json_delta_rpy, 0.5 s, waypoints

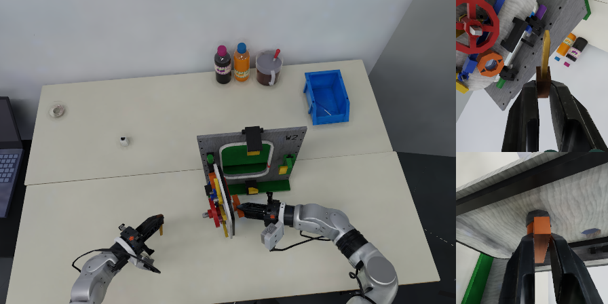R 325 -14 184, 26 94 -20, 39 8 92, 11. L 320 195 181, 68 -70 -21, 53 67 -51, 9. Camera 79 22 1017, 44 -2 -90, -8 -100 -2

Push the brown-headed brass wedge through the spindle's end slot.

{"right": {"position": {"x": -0.1, "y": 0.2, "z": 0.0}, "grip": 0.00}, "left": {"position": {"x": 18.7, "y": -59.9, "z": 36.8}, "rotation": {"roll": -16.1, "pitch": -19.7, "yaw": -10.1}, "grip": 0.00}}
